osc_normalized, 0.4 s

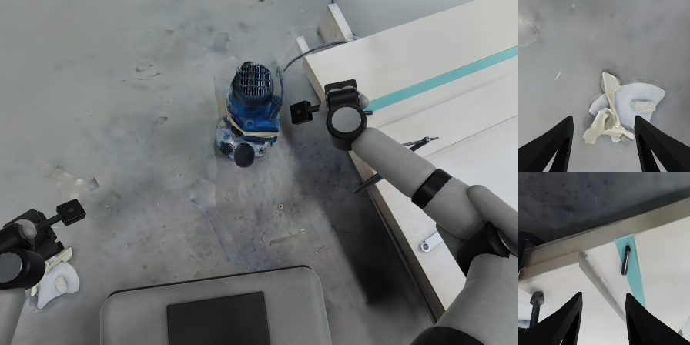R 514 -327 275, 16 -40 -90, 99 1 17, 36. L 318 354 129, 0 -1 -100, -87 -50 0, 50. Camera 182 8 978, 29 -16 -94, -13 -98 13

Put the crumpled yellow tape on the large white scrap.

[0.000, 0.000, 0.000, 0.000, 0.000, 0.000, 0.21, -0.004, -0.004, 0.000, -0.007, 0.002, 0.000, -0.16]
